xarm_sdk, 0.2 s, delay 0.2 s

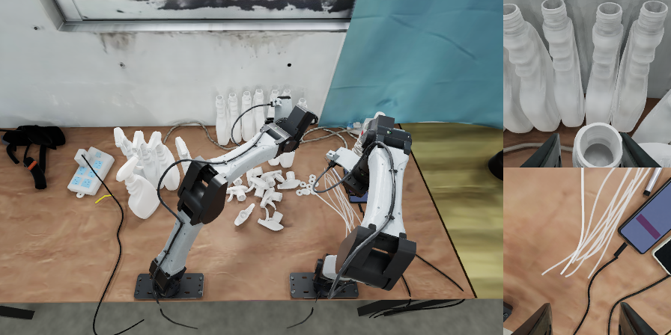R 227 -309 214, 11 -5 -99, 69 -71 12, 42. L 484 -98 211, 87 12 -48, 13 -99 -2, 36. Camera -153 -7 899, 55 -1 -84, -1 -100 1
right.set_servo_cartesian([227.0, -308.7, 213.7, 173.4, -2.4, 44.5])
right.set_gripper_position(366)
left.set_servo_cartesian([483.5, -98.0, 210.9, -177.8, -61.2, 5.5])
left.set_gripper_position(308)

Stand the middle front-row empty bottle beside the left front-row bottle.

right.set_servo_cartesian([226.9, -308.6, 213.6, 173.4, -2.4, 44.5])
right.set_gripper_position(368)
left.set_servo_cartesian([485.3, -104.2, 213.4, -179.7, -60.9, 5.7])
left.set_gripper_position(300)
